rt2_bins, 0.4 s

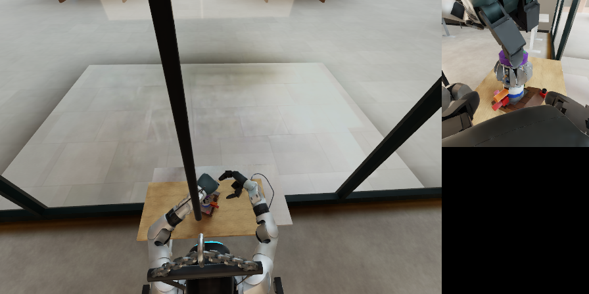R 398 -64 228, -27 93 -25, 96 28 1, 87, tips -31 25 124, -34 125 124, -58 39 54. L 364 19 247, 21 16 -97, 56 -83 -1, 55, tips 16 46 128, 17 107 127, 46 35 50. Camera -75 -17 1056, 66 -4 -75, -5 -100 1

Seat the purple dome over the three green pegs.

0 128 128 128 128 128 128 8 128 128 128 128 128 128 128 128 128 129 127 129 128 128 128 224 128 128 128 128 128 128 128 128 128
